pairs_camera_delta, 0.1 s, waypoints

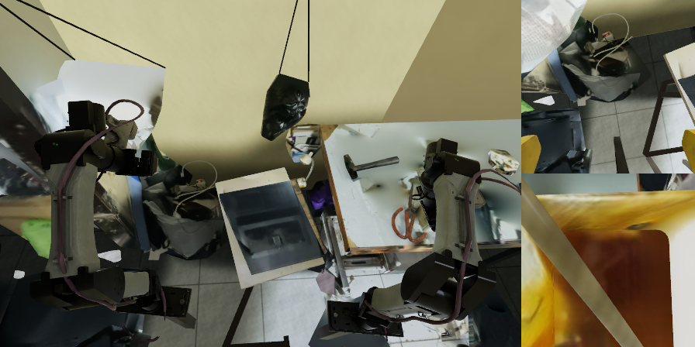R 478 108 776, 47 52 72, 1 81 -59, 73. L -334 -26 738, 2 7 100, 100 6 -2, 94. Camera 916, 2 -55 -83

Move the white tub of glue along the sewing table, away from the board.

R: position x=+62 y=-20 z=+16 rotation rx=+3.0 ry=-0.9 rz=-1.5 grip=-41 | L: grip=+1
